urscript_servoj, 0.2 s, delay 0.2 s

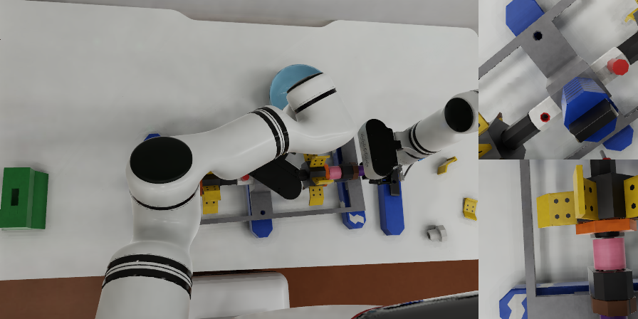R joints 86 85 -34 68 -23 27 -77, 320 -226 79, -5 1 -100, 100 6 -5, 22. L joints -75 -115 -48 -52 -57 71 -28, 374 -13 122, 16 -10 -98, 57 82 1, 12. Camera 153 197 892, 23 -17 -96, -5 -98 17
servoj([1.4951, 1.4914, -0.5968, 1.1823, -0.3985, 0.4726, -1.3383]) # right
rq_move(157) # right
servoj([-1.3071, -2.0092, -0.8360, -0.9144, -0.9956, 1.2346, -0.4929]) # left
rq_move(200) # left

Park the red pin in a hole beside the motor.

rq_move(255) # right
servoj([-1.2762, -1.9797, -0.7626, -0.9250, -1.0266, 1.1898, -0.5997]) # left
rq_move(232) # left
